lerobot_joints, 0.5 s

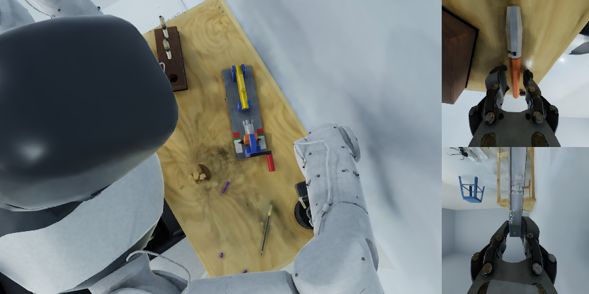R joints 35 -71 -60 -99 6 -16 85, 361 -343 238, -12 -71 -70, 99 -16 0, 23. L joints 55 -27 -2 -121 60 -4 -61, 151 248 14, 0 0 -100, -97 -24 0, 31. Camera 155 -197 1359, 8 14 -99, 86 -51 0
{"right_j1.pos": 35.4, "right_j2.pos": -70.8, "right_j3.pos": -60.4, "right_j4.pos": -99.3, "right_j5.pos": 6.0, "right_j6.pos": -15.9, "right_j7.pos": 85.4, "right_grip.pos": 19, "left_j1.pos": 54.7, "left_j2.pos": -27.3, "left_j3.pos": -1.7, "left_j4.pos": -120.5, "left_j5.pos": 59.5, "left_j6.pos": -4.2, "left_j7.pos": -60.6, "left_grip.pos": 26}

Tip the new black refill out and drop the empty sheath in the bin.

{"right_j1.pos": 25.8, "right_j2.pos": -76.1, "right_j3.pos": -59.8, "right_j4.pos": -92.0, "right_j5.pos": 5.1, "right_j6.pos": -12.6, "right_j7.pos": 83.0, "right_grip.pos": 0, "left_j1.pos": 54.7, "left_j2.pos": -27.3, "left_j3.pos": -1.7, "left_j4.pos": -120.5, "left_j5.pos": 59.5, "left_j6.pos": -4.2, "left_j7.pos": -60.6, "left_grip.pos": 26}
